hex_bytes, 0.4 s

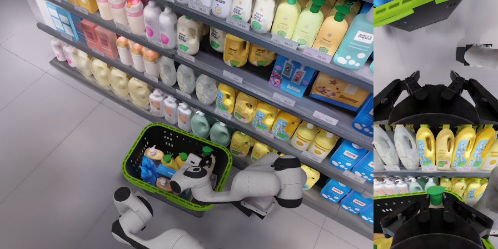R 103 1502 808, 48 43 77, 85 0 -53, 31. L -253 1547 455, 3 100 -5, 74 -5 -67, 85. Camera 1991, 0 83 55, 100 0 0

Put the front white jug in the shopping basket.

5C27F28F88037FC800CB8800800800800800800000
